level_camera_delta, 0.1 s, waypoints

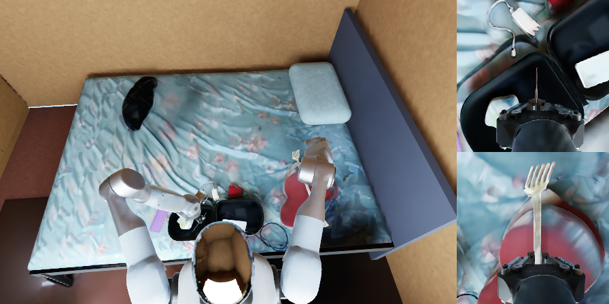R 397 1343 697, 0 100 -1, 99 0 17, 12. L -171 1415 475, 6 99 9, 85 0 -53, 5. Camera 1471, -1 84 54, 100 1 0

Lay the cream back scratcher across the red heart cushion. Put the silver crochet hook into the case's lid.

R506508502501500500488 L501509501501498500495
